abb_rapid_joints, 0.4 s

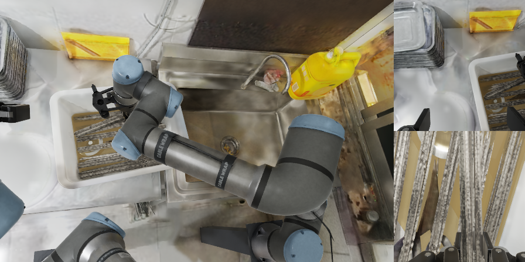R joints -33 -128 -76 -67 90 -54, 501 168 71, 0 -1 -100, 94 35 -1, 27. L joints -45 -54 -110 -86 71 42, 375 424 416, 47 0 -88, -1 -100 -1, 88. Camera 146 196 955, 30 -30 -91, -10 -95 28
T_ROB_R: MoveAbsJ [-32.9,-127.7,-76.3,-66.6,90.0,-53.6], vmax, fine, tool0;
T_ROB_R: g_MoveTo 26.8;
T_ROB_L: MoveAbsJ [-44.9,-54.1,-109.7,-85.6,71.2,42.1], vmax, fine, tool0;
T_ROB_L: g_MoveTo 87.6;

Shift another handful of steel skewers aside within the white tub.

T_ROB_R: MoveAbsJ [-32.2,-127.3,-78.8,-61.7,87.0,-50.5], vmax, fine, tool0;
T_ROB_R: g_MoveTo 0.3;
